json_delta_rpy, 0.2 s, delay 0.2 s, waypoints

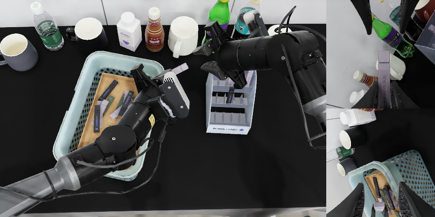R 362 -110 285, 44 50 -74, -58 -47 -66, 34. L 333 -34 261, 82 -45 -36, -56 -47 -69, 13. Camera -5 4 856, 40 -3 -91, -6 -100 1

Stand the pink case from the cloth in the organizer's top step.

{"right": {"position": {"x": -3.9, "y": 4.3, "z": 3.0}, "rotation": {"roll": 0.3, "pitch": 1.2, "yaw": 0.7}}, "left": {"position": {"x": -0.1, "y": 0.1, "z": 0.4}, "rotation": {"roll": -0.1, "pitch": -0.2, "yaw": 0.0}, "grip": 0.07}}
